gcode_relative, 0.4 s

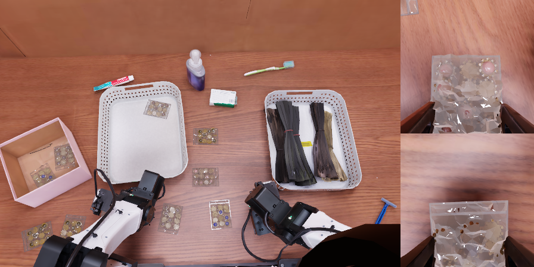R 153 -131 14, 26 5 -96, 20 -98 0, 52. L 181 284 15, 21 50 -84, 94 -33 5, 52. Camera 6 58 896, 42 -1 -91, -3 -100 0

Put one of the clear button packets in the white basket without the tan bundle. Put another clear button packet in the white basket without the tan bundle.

T1 G91 G1 X-1.6 Y0.6 Z59.1 A0.1 B0.1 C0.5 S11.1
T2 G91 G1 X0.9 Y-2.0 Z57.0 A-0.7 B-0.8 C0.2 S10.6
